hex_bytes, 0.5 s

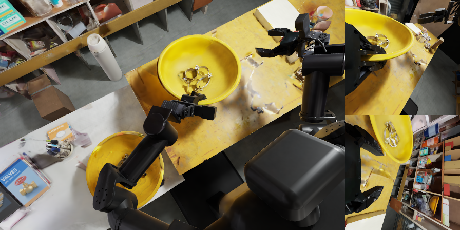R 397 790 565, -64 58 50, 60 -2 80, 103. L 140 857 300, 53 75 40, -8 51 -86, 18. Camera 1153, 0 97 26, 100 0 0

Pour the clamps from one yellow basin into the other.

800800800800800800000808CDA2B36B8841608FFF
